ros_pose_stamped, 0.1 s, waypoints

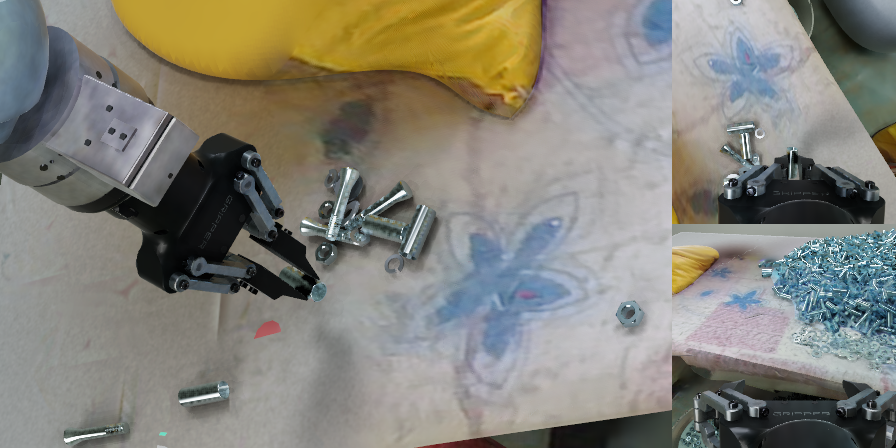R 297 -330 111, 78 23 -58, 26 -96 -3, 103. L 485 234 43, 0 0 -100, -83 55 0, 12. Camera 109 -233 710, 46 49 -74, 4 -84 -54
right_pose: {position: {x: 0.2973, y: -0.3302, z: 0.1107}, orientation: {x: -0.883, y: -0.111, z: -0.450, w: 0.074}}
right_gripper: {position: 0.1034}
left_pose: {position: {x: 0.4851, y: 0.2343, z: 0.0428}, orientation: {x: 0.473, y: -0.881, z: 0.001, w: 0.001}}
left_gripper: {position: 0.0123}

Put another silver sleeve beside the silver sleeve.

left_pose: {position: {x: 0.4688, y: 0.2553, z: 0.0426}, orientation: {x: 0.548, y: -0.837, z: 0.001, w: 0.000}}
left_gripper: {position: 0.0074}
